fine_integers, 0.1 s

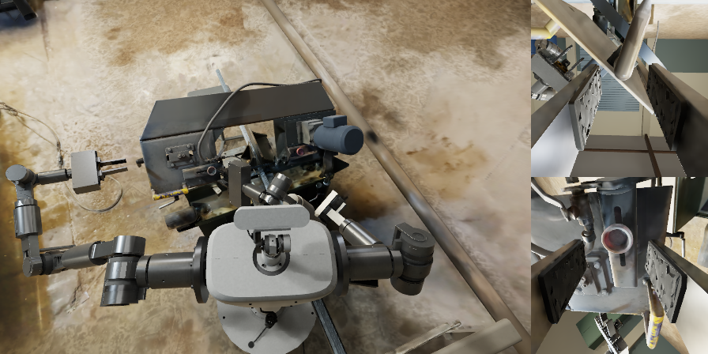R 410 174 830, 61 60 -51, -67 4 -74, 43. L 451 558 867, 30 -93 -21, 95 31 -3, 32. Camera -172 23 1875, 48 -2 -88, -4 -100 0
40975,17441,83027,-16743,12916,-1632,4349,45090,55783,86676,10856,15368,-9066,3199

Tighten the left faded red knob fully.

done
